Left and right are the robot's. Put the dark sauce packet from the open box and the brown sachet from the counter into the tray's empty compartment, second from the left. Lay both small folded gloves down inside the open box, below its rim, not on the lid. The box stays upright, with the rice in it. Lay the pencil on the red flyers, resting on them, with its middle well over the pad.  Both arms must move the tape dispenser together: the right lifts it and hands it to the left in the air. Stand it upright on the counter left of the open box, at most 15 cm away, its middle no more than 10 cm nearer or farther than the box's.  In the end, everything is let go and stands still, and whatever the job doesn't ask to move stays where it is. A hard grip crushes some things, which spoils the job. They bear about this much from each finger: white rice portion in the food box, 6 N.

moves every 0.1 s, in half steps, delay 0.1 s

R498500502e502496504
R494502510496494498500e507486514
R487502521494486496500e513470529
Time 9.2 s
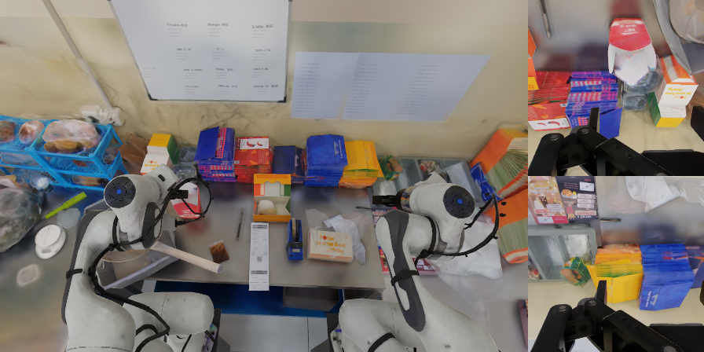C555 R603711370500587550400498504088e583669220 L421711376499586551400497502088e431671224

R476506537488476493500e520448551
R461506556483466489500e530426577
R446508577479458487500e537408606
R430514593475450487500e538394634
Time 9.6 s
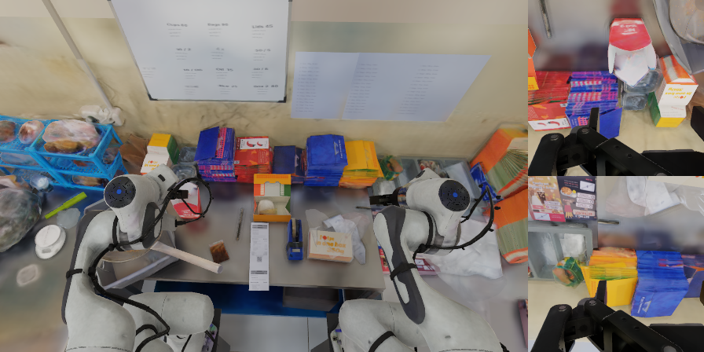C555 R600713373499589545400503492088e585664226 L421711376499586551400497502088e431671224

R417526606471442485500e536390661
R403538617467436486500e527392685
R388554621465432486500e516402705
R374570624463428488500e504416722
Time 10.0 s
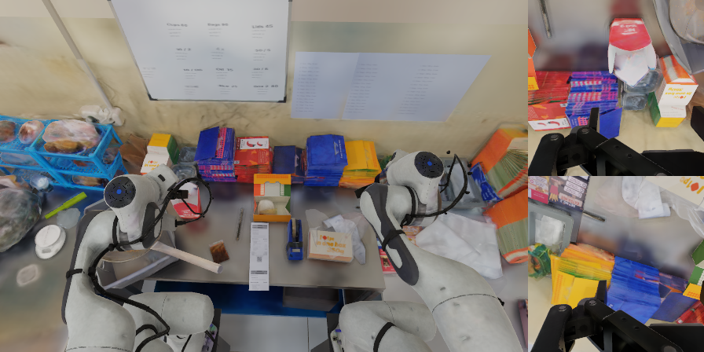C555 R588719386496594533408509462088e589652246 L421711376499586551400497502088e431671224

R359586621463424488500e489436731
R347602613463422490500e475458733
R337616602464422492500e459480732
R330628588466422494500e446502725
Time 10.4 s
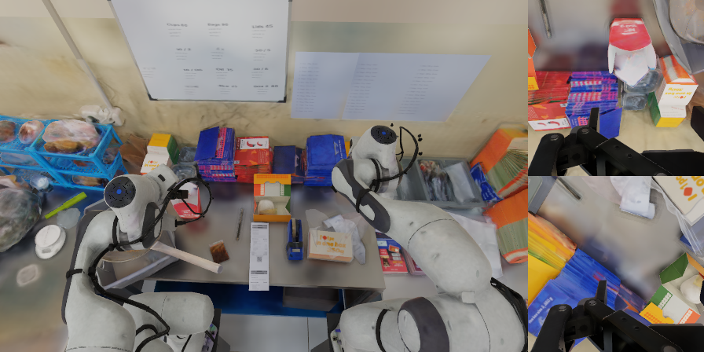C555 R568734401495599514430506429088e587644275 L421711376499586551400497502088e431671224

R329636572466424496500e436522713
R332642556468426497500e427540696
R338644540468430499500e424554678
R349640525470436501500e421564656
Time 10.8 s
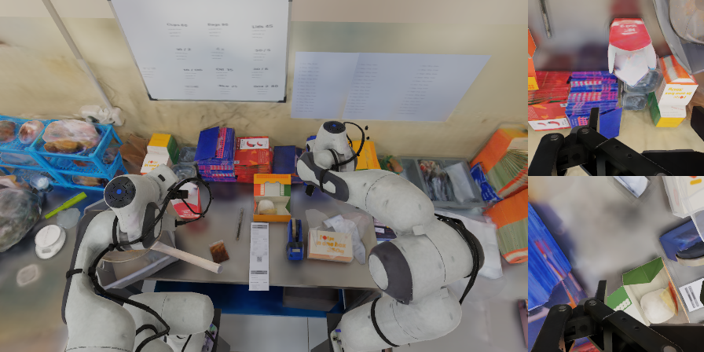C555 R544756408496600497461495408088e578647303 L421711376499586551400497502088e431671224

R364630512472442501500e422568634
R384616505476450503500e429568609
R406596500480458505500e440562585
R426572497484468505500e453550562
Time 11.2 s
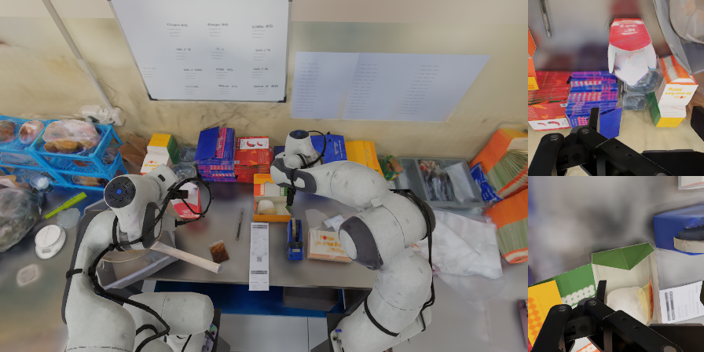C555 R525777407500599484487484402088e569655320 L421711376499586551400497502088e431671224

R448542498488478505500e468536540
R468516501492488504500e481520521
R480496503494494504500
R486488503496496504500
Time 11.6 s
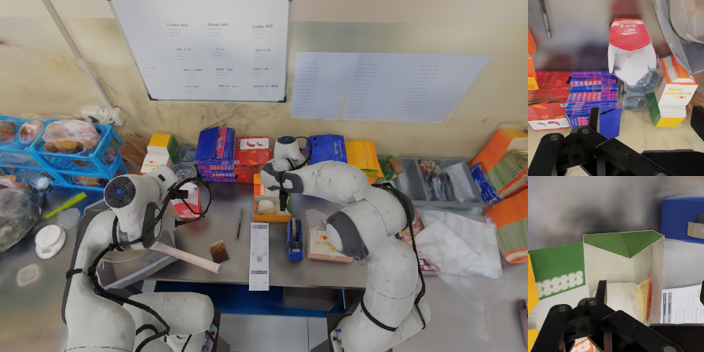C555 R520784407501598480496480402088e564660326 L421711376499586551400497502088e431671224

R490486500
R490490500
R490490498
R492492500
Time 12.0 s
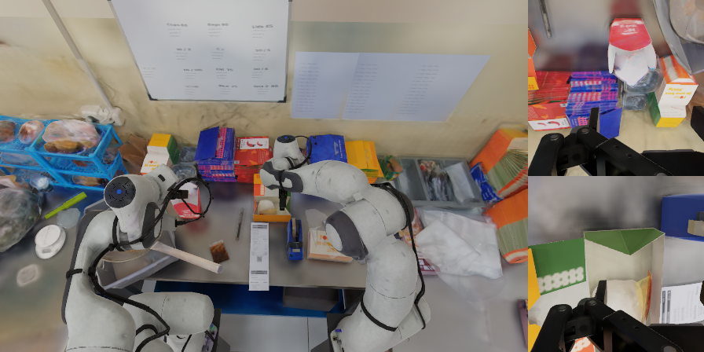C555 R520783407500598479496479402088e564660326 L421711376499586551400497502088e431671224

R496496500
hold
hold
hold
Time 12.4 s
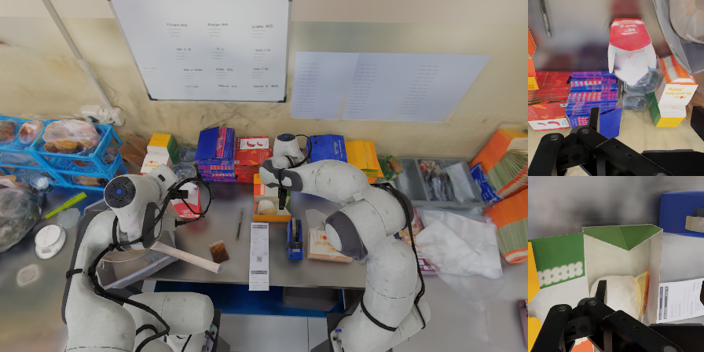C555 R519782407500598479497479402088e564660326 L421711376499586551400497502088e431671224

hold
hold
R500506500500500500489
R500510500500500500489
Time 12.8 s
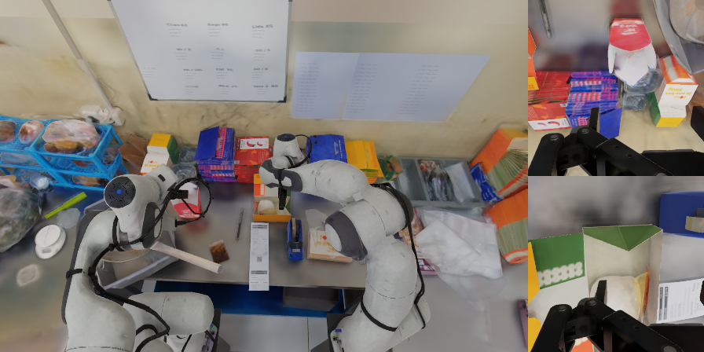C555 R519782407500598479497479402088e564660326 L421711376499586551400497502088e431671224

R500516498500500500474
R500520498500500500484
R500522498502500500469
R498524500502500500483
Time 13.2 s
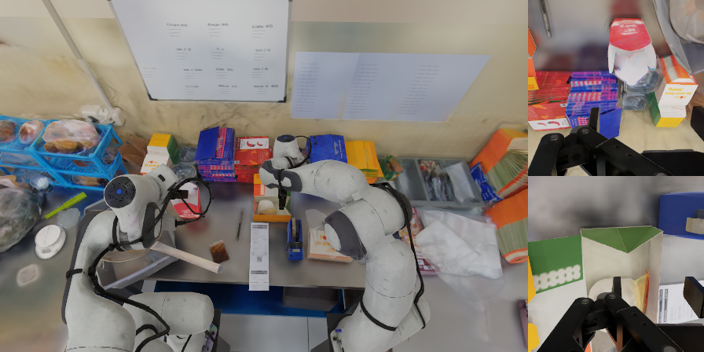C555 R519784406500597477497477403061e563661327 L421711376499586551400497502088e431671224

R498526500504502502470
R498528500504502502484
R498532498504502502471
R500538494504500502484
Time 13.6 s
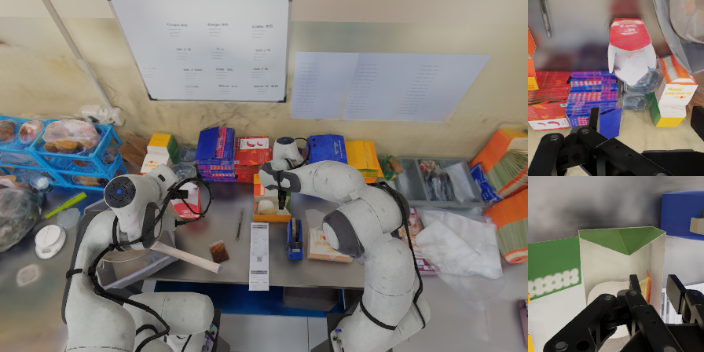C555 R519788406500597477497477403031e562662328 L421711376499586551400497502088e431671224

R499546488504500502479
R499550482504500502492
R499548480504500502493
R499542482
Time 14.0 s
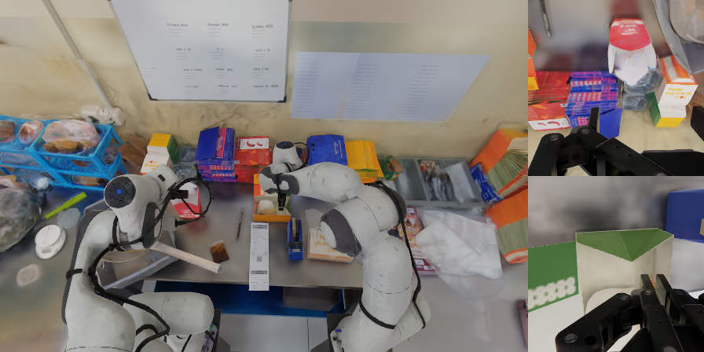C555 R519794405500597477497477403009e561663330 L421711376499586551400497502088e431671224

R499532484
R499526486
R499522488
R499518488
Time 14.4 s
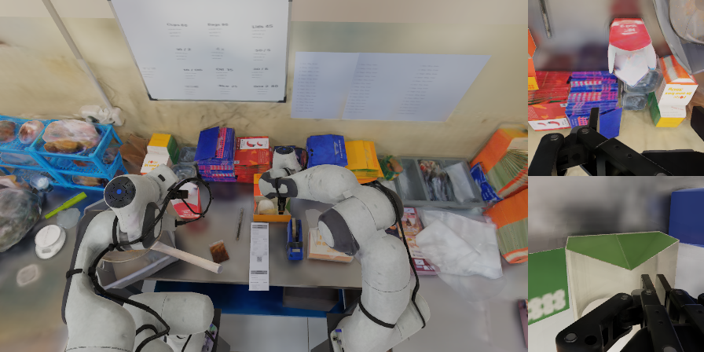C555 R519798403501597477497477403009e561665331 L421711376499586551400497502088e431671224

R497518488
R497518488
R497518488
R498514490
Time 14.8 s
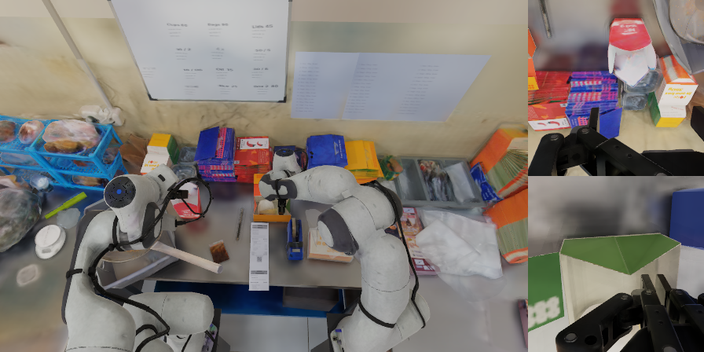C555 R519800402501597477497477403009e560665331 L421711376499586551400497502088e431671224

R498510492
R496506494
R496504494
R498502492
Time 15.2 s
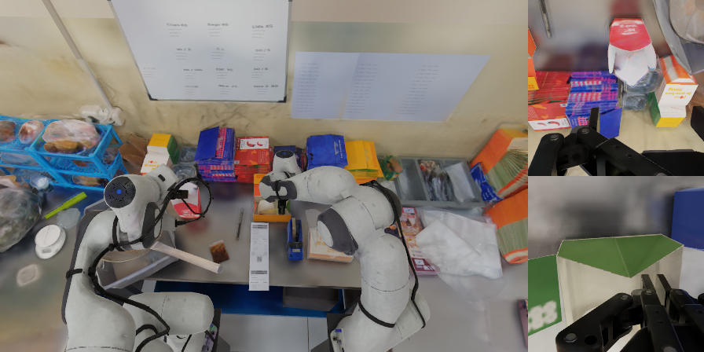C555 R519802402500597478497478403009e560665331 L421711376499586551400497502088e431671224

R498500492
R500496494
R500492496
R502490498
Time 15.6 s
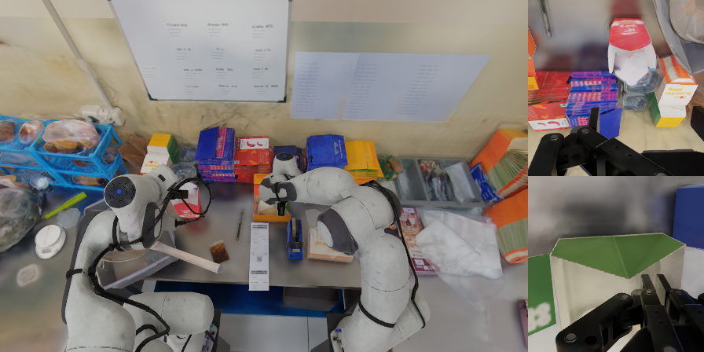C555 R519803401500598479497479402009e560665331 L421711376499586551400497502088e431671224

R502490498
R502492498
R502494498
hold
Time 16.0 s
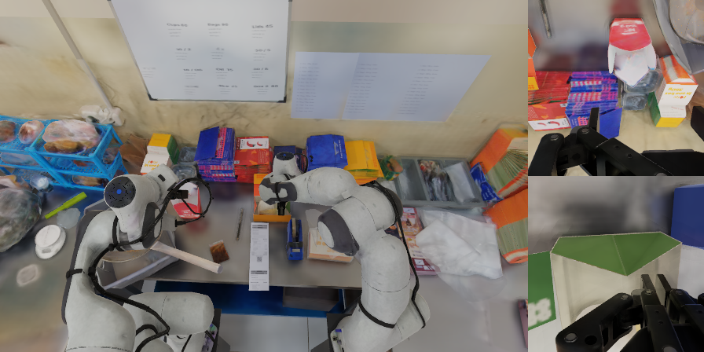C555 R519801401499598479497479402009e560664330 L421711376499586551400497502088e431671224

hold
hold
hold
hold
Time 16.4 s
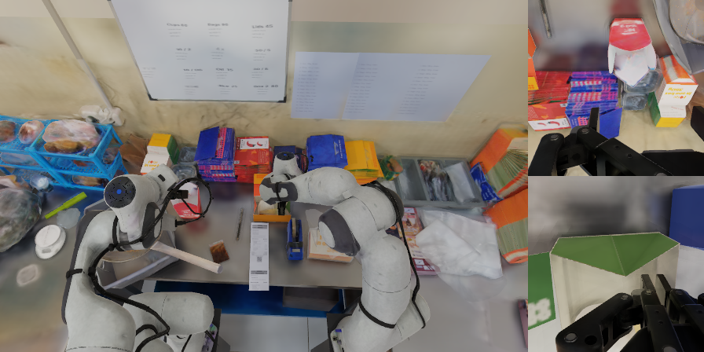C555 R519801401499598479497479402009e561664330 L421711376499586551400497502088e431671224

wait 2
R494502500
R490502500
R484502501
R480502501500502498500
R482502503
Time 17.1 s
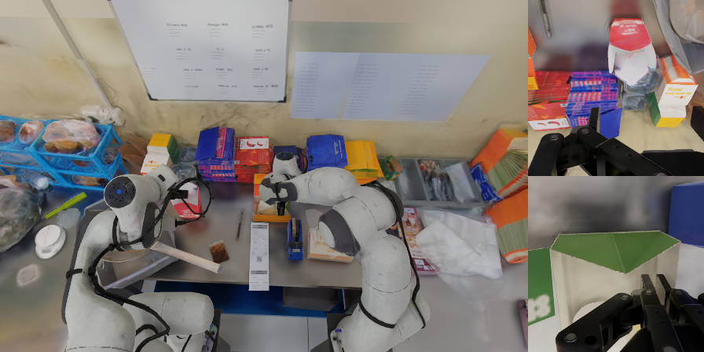C555 R518801401499598479498479402009e561664330 L421711376499586551400497502088e431671224

R480502505
R476502507
R478502507500506498500
R482502509500506498500
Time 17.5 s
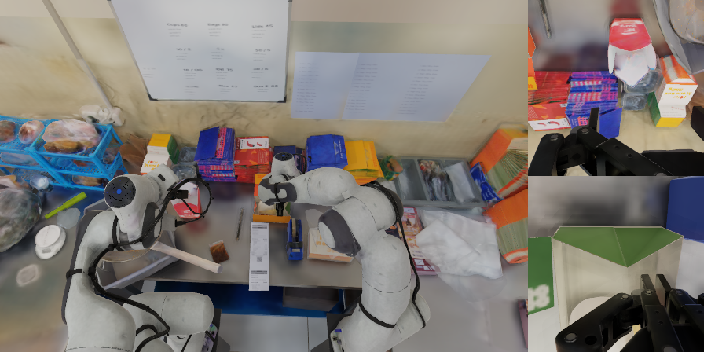C555 R516801400499598479498479402009e561664330 L421711376499586551400497502088e431671224

R484504511500506498500
R488504511
R488504511
R488504511
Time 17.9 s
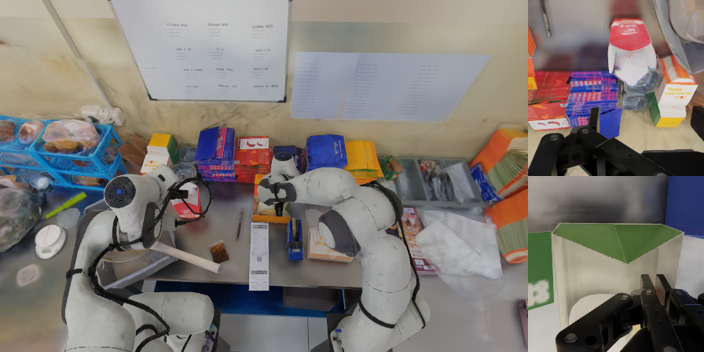C555 R516801400498598479497479402009e560664330 L421711376499586551400497502088e431671224

R488504511
R490506508
R496508506
R502508504
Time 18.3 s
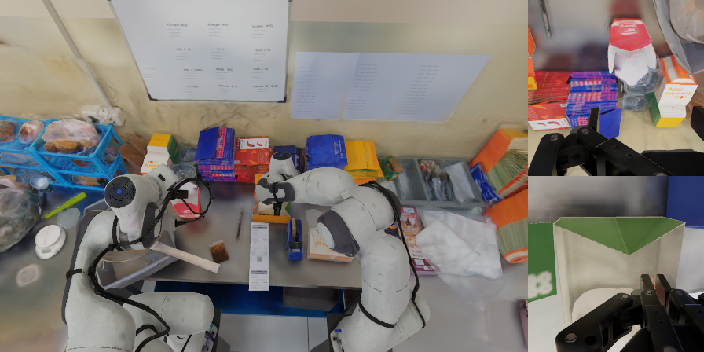C555 R514801401498598479496479402009e560665331 L421711376499586551400497502088e431671224

R506506504
R506502502
R504498502
R502496500
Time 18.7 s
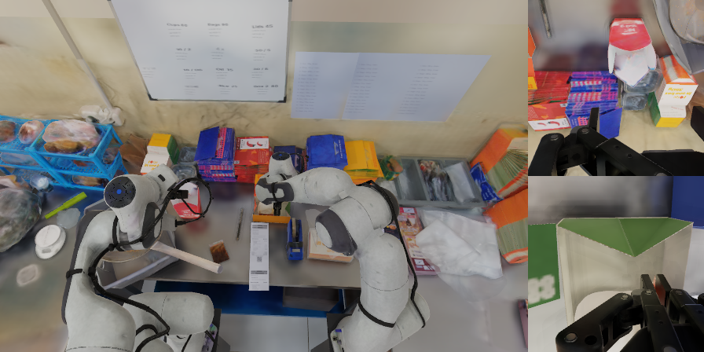C555 R514802401499598478495478402009e559666331 L421711376499586551400497502088e431671224

R500496498
R500496498
R502496498
R502496498
R502496498
R502496498
R502496498
R502496498
R502496498500498500490
R502496498500498500490
R502496498500498500491
hold
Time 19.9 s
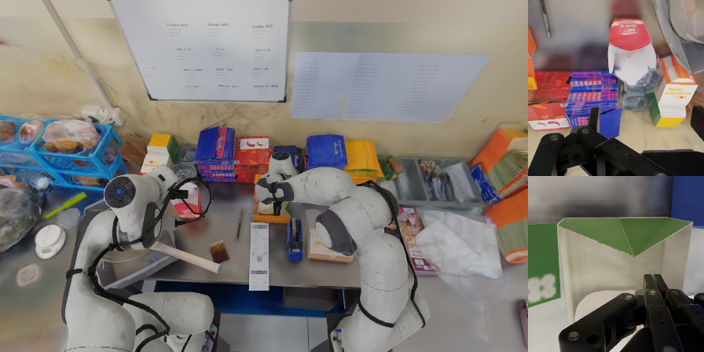C555 R514802401499598478495478402002e559666331 L421711376499586551400497502088e431671224

hold
hold
hold
hold
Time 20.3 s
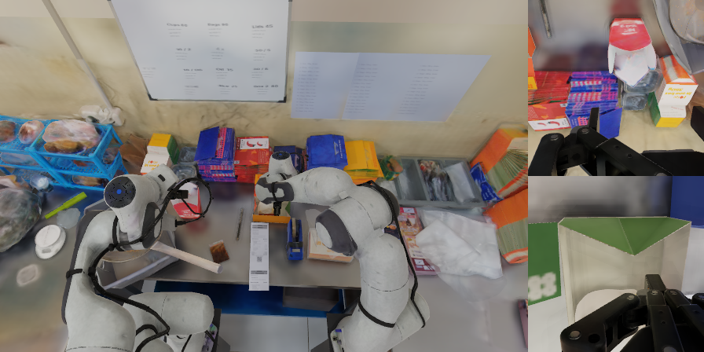C555 R514801401499598478496478402001e559665331 L421711376499586551400497502088e431671224

hold
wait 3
R502476504
R500450508
R501402514
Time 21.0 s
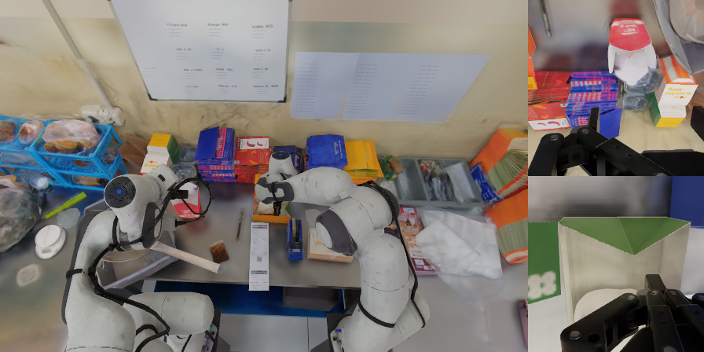C555 R514800401499598478496478403001e560664330 L421711376499586551400497502088e431671224

R501364522
R501338522
R501330520
R503334516
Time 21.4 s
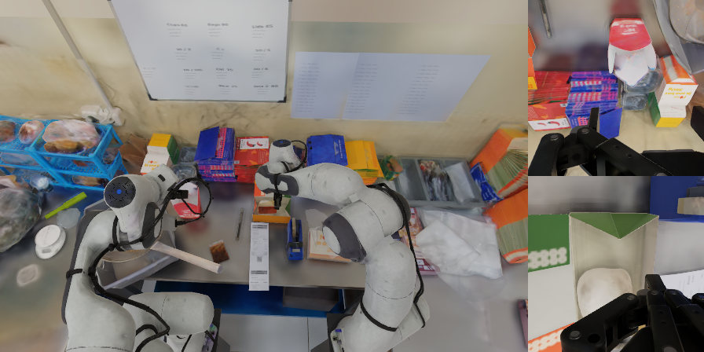C555 R514779403498597477497477403001e563658323 L421711376499586551400497502088e431671224

R505340512
R505346514504504496499
R505350516504504494499
R503378518504506494499
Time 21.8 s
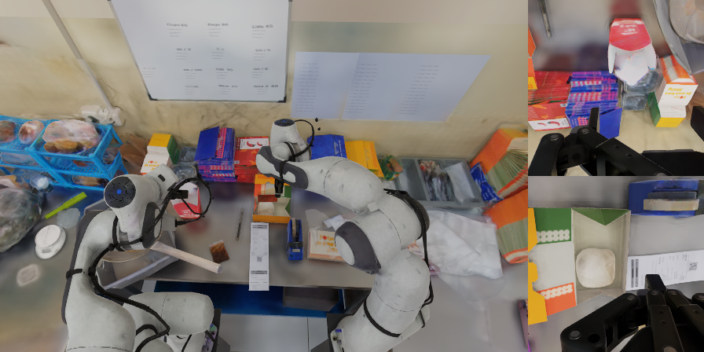C555 R514751402497597478499478403001e568652315 L421711376499586551400497502088e431671224

R501406518502506494499
R501450520502506494499
R501482520502506494499
R503502522502506494499
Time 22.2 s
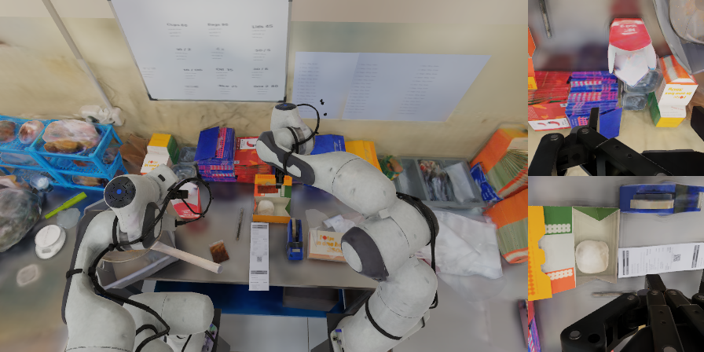C555 R514741402497598478499478402000e569651312 L421711376499586551400497502088e431671224

R503508520502506494500
R503508520502506494500
R501508520502506494500
R499506518502506496500
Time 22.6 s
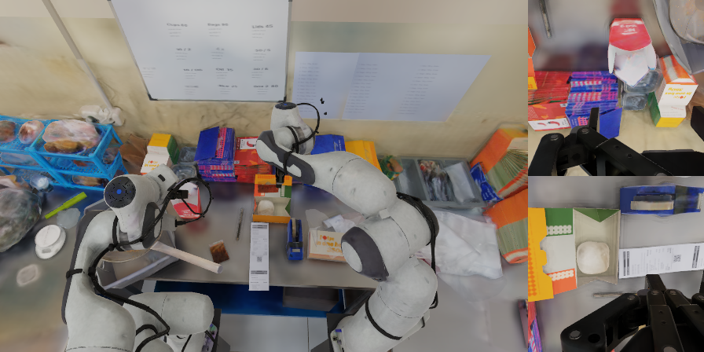C555 R515741402498598478498478402000e569651313 L421711376499586551400497502088e431671224

R497506516
R495504514
R496502510
R498500506
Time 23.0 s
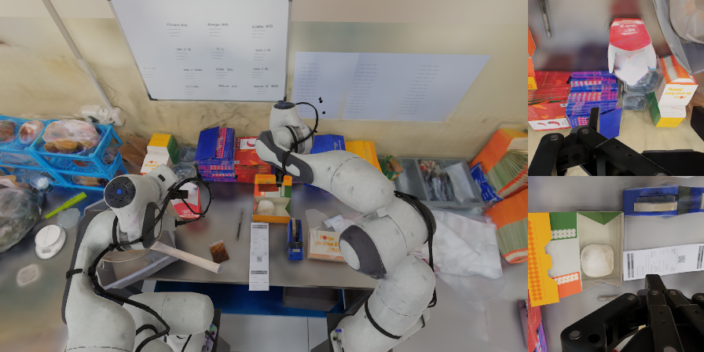C555 R514742404499598479495479402000e568651314 L421711376499586551400497502088e431671224

hold
hold
R502496496
R500498496
